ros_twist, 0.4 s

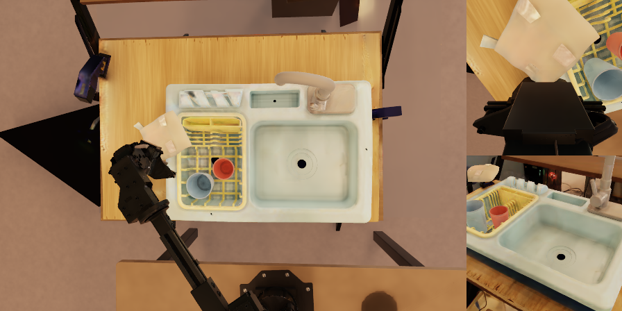R 319 208 139, 0 1 -100, -43 -90 -1, 18. Camera 346 -15 913, -2 10 -99, -4 -99 -10

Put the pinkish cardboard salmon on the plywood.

twist: {linear: {x: 0.005, y: 0.136, z: -0.123}, angular: {x: 0.04, y: -0.01, z: 0.85}}
gripper: {position: 0.013}
